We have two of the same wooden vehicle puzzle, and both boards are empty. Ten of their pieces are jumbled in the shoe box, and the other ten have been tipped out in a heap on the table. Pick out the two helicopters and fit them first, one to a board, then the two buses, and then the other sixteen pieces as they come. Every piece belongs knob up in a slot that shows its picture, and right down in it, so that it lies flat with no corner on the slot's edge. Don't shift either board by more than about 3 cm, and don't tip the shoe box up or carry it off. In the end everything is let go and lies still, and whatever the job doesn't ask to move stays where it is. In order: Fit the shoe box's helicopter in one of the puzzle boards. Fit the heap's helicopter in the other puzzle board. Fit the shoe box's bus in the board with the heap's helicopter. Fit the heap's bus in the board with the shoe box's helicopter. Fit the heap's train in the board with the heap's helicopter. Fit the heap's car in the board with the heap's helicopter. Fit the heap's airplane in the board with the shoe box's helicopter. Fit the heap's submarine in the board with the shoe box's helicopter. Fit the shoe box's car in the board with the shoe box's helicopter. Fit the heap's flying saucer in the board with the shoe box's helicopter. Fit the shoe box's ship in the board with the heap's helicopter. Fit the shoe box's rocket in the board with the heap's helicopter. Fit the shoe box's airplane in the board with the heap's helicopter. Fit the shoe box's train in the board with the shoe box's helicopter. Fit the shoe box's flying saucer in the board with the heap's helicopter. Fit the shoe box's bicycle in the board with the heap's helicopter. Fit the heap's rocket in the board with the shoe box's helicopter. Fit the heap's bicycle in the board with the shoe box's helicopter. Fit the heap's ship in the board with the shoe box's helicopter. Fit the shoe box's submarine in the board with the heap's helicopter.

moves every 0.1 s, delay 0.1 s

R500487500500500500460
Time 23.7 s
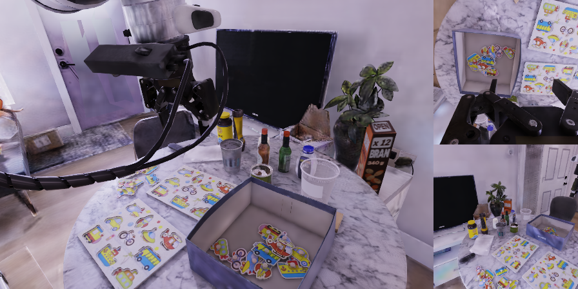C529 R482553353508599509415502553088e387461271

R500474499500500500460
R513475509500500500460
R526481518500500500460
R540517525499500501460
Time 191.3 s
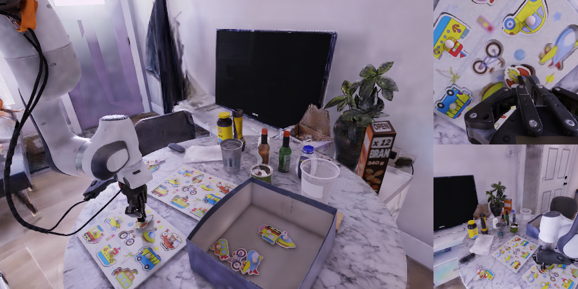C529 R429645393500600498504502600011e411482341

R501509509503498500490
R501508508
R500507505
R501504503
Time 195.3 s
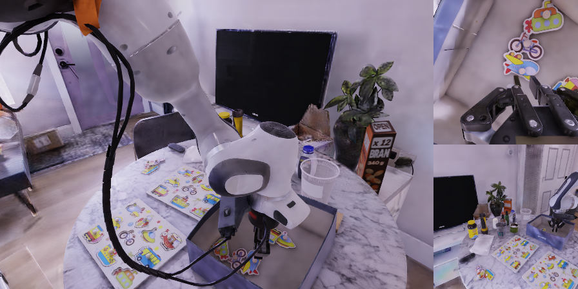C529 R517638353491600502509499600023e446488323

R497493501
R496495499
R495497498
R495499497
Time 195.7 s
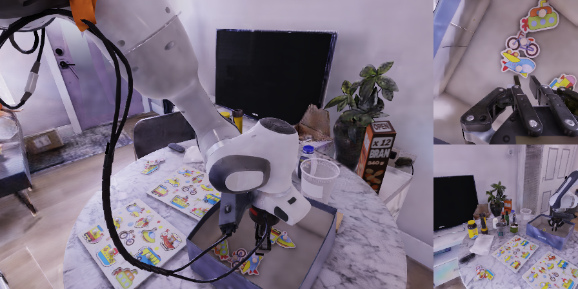C529 R518636354492600503509498600023e445488323

R495500497
R497500498
hold
hold
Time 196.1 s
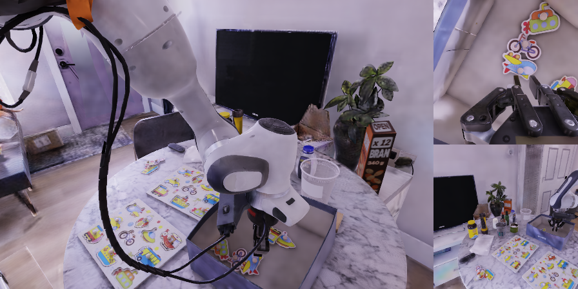C529 R516636353492600503509498600023e445487323

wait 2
R501512503
R501525505
R501529505
R503530504
R507525503
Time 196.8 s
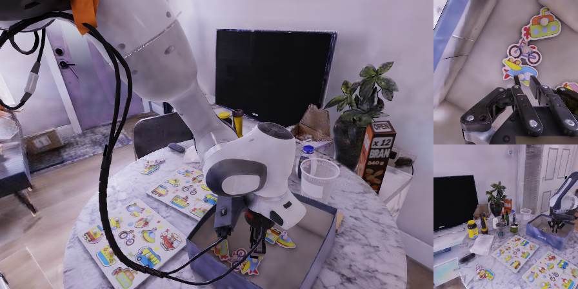C529 R514639353489599502509498600023e446488323

R510520503
R510518503
R510518503
R509518502
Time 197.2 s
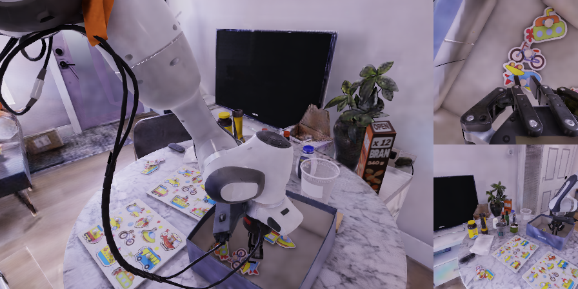C529 R513643353489599502510499600023e447491324

R508518502
R508516502
R508513502
R509511502
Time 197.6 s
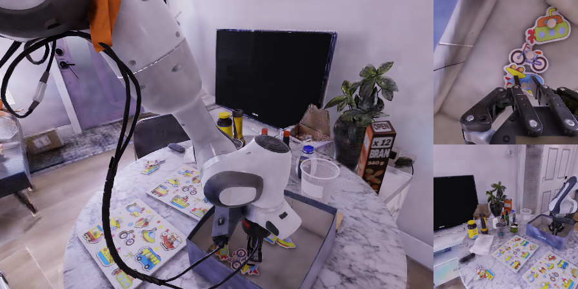C529 R512645353489599502510499599023e448492325

R510509502
R510509502
R510509502
R508508502
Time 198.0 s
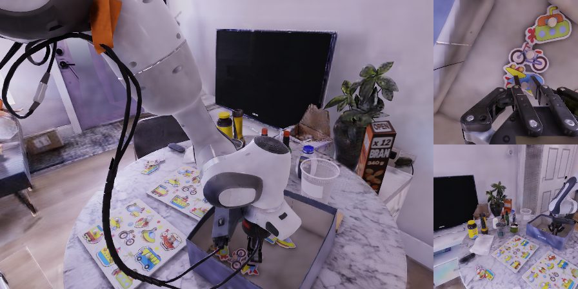C529 R513646353490599502510499599023e448492325

R506506502
R504504501500500499477
R502501501500500500477
R501499501500500500480
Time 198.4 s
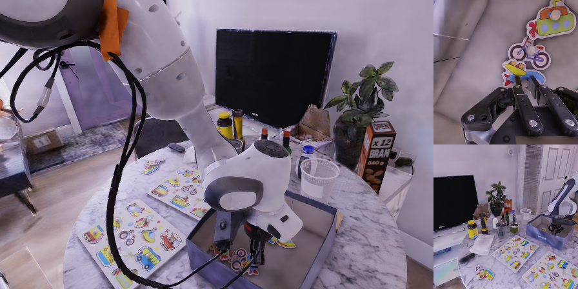C529 R514648353491600502509498600020e449494326

R499499500500500500488
R500482499500500501488
R500466499500500501488
R497433498500499501490
R492404496499497501490
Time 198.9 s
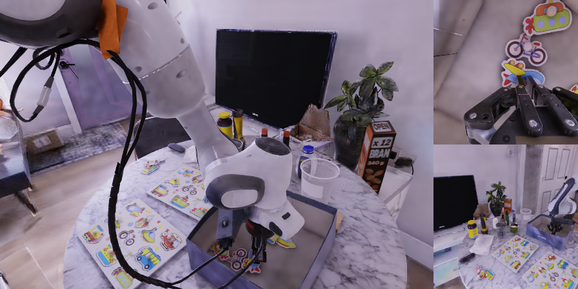C529 R516645354492600504509497600012e448492325

R474391495499492501490
R455391494498489501490
R432421503498484500490
R419450511498480500490
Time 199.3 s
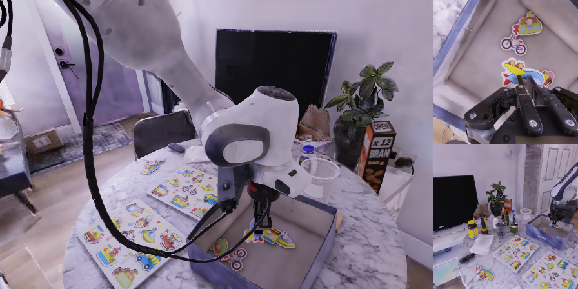C529 R515618357493600505500495600012e437478318

R411482521498477499490
R410501529498474499490
R415511534499473497490
R419514536499472497490
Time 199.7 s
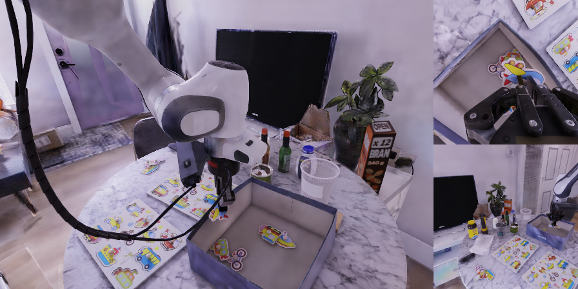C529 R492611367492600504477495597012e424469313

R422514537499472496490
R425513537500472496490
R426513539500472496490
R427514540500472496490
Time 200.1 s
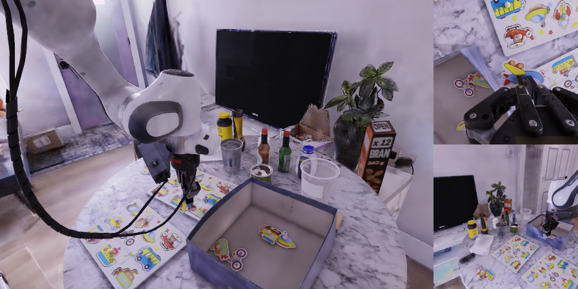C529 R469616382494600502451495587012e418469317

R427518541499472496490
R427523542499472496490
R428533542499473496490
R429541544499473496490
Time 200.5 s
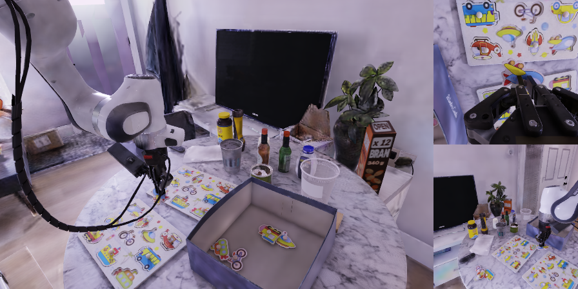C529 R448620394495600502431495572012e414470322

R433551540499474496490
R436557535499475496490
R452553524499479496490
R467545516499481497490
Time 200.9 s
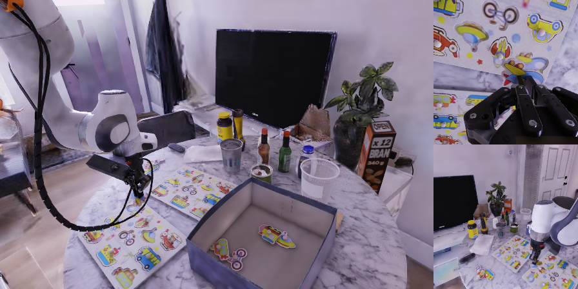C529 R423634407497600501411497546012e411478336

R485529509499486497490
R498515505500490497490
R503505503500493497490
R504500501500495497490
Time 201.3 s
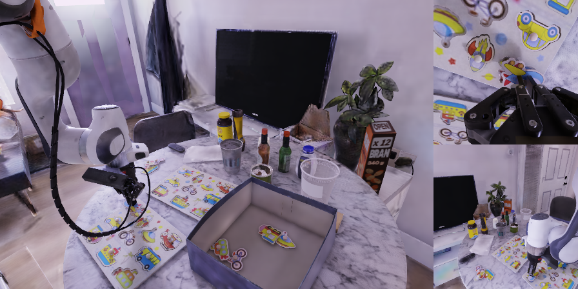C529 R416643410498600500406498534012e410485344

R504499499500497498490
R504499498500498498490
R504499497
R504499497
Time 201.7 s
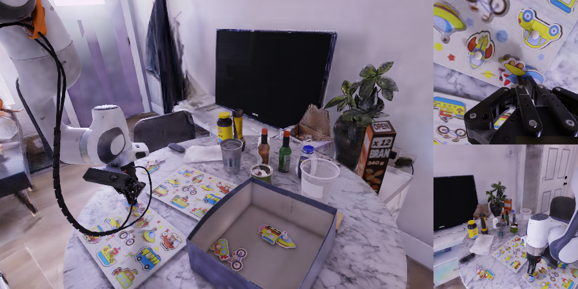C529 R416643410498600500405498531012e410485344

R503499497
R501499498
R499499498
R498499498
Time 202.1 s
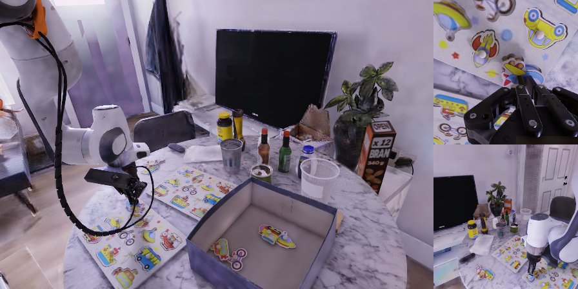C529 R417643410500600500405500530012e410485344

R498499498
R498499498
hold
hold
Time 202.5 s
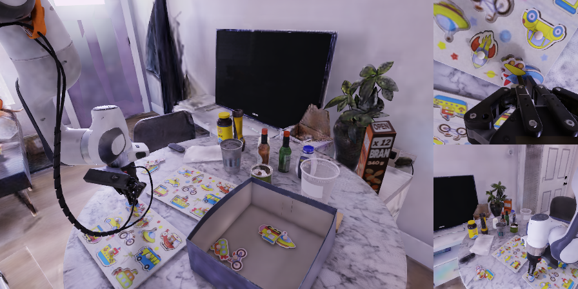C529 R417644410500600500405500530012e410485344

hold
R501498500
R501498500
R501501499
R501505498499499500490
R500508498
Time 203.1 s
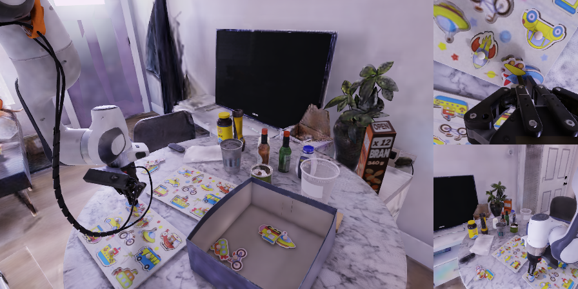C529 R417644410500600500405500531012e410485344

R500511499
R500512500
R500513501
R500512502
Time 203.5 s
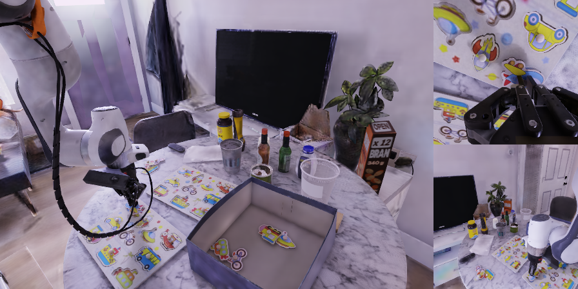C529 R417644409500600500405500530012e410485345

R500512503
R500511503
R500510504
R500510504
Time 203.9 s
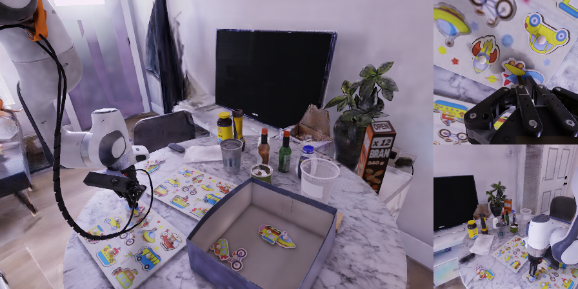C529 R417646408500600499405500530012e410486345

R500510504
R500511504
R500511505
R500510505
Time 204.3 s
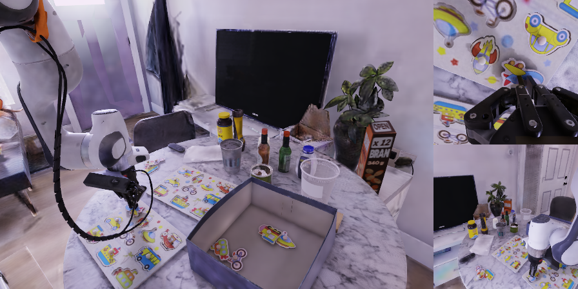C529 R417646408500600500405500530012e410486346

R501509505
R501508505
R501508505
R501508505
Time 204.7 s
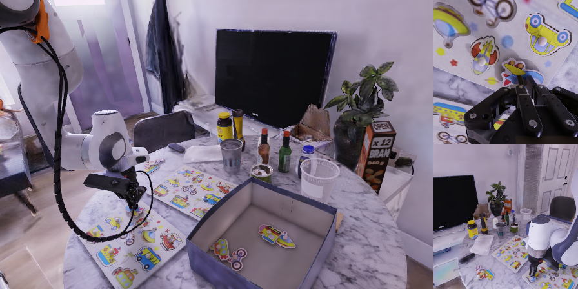C529 R417647408500600499405500530012e410487346

R500506505
R500504504
R500503502
hold
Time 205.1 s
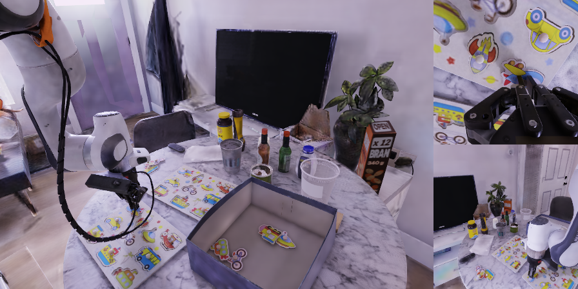C529 R417648409500600500405500530012e410488347

hold
hold
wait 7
R500501499500499500518
R500500499500499500518
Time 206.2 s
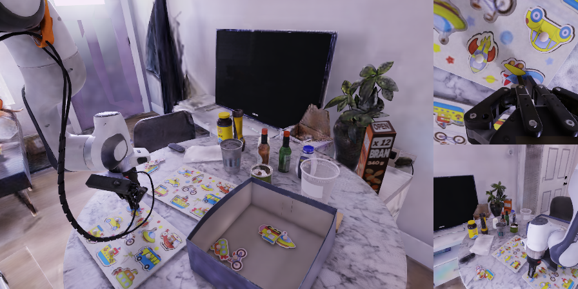C529 R417648410500600500405500530012e410489347

R500483499500499500518
R501465498500500500510
R507442496500499500493
R513421492499499500492
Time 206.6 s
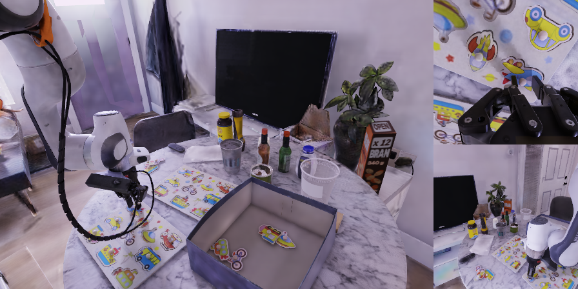C529 R417647410500600500405500530029e410487346

R536419484499498500495
R555426477499497501500
R573445470499495502500
R582461468498494502500
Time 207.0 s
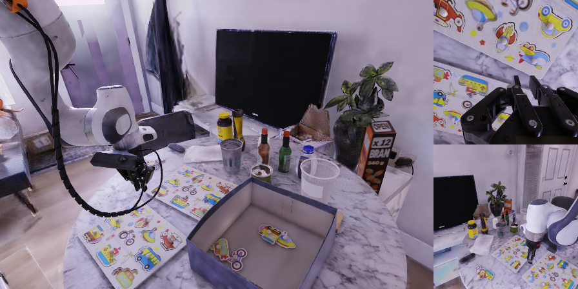C529 R430628410503600500404503528023e412478335

R585472469498493502500
R585476472498493502500
R586476476499493502500
R587476479499492503500
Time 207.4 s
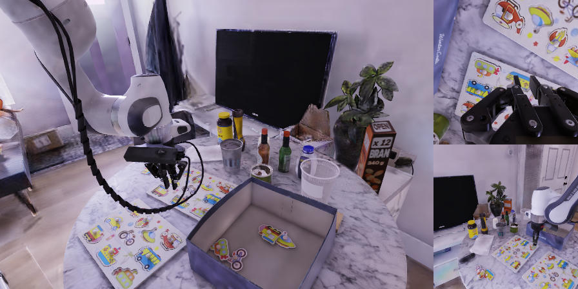C529 R458621402504600498403504522023e419475328

R588477480499492503500
R589480482499492503500
R590487482499492503500
R591494483499492503500
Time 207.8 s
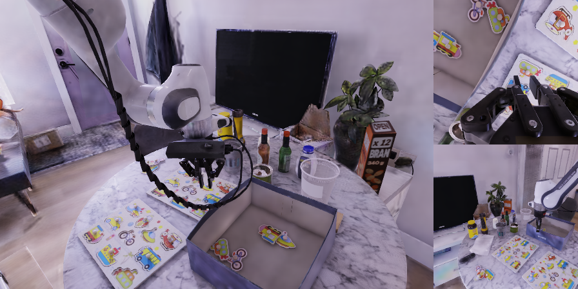C529 R487616394505600496401505515023e427476325

R589512482500493503500
R587527481500493503500
R573546478500493504500
R561557477500492504500
